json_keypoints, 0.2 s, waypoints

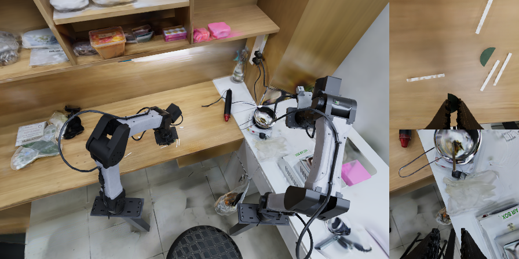R 271 -355 322, 46 1 -89, -2 -100 -3, 20. L 307 125 48, 8 -5 -100, 32 -95 7, 8. Camera -176 -2 917, 55 0 -84, 4 -100 3
{"right": {"points": [214.7, -356.3, 427.9, 270.9, -334.7, 322.1, 270.1, -374.7, 321.1]}, "left": {"points": [297.1, 130.6, 167.1, 311.4, 111.4, 48.7, 302.5, 138.0, 46.7]}}

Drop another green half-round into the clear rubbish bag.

{"right": {"points": [214.9, -355.6, 428.1, 270.2, -334.2, 321.9, 269.6, -374.0, 321.0]}, "left": {"points": [294.2, 60.3, 170.2, 314.8, 33.5, 54.7, 315.4, 53.3, 51.9]}}
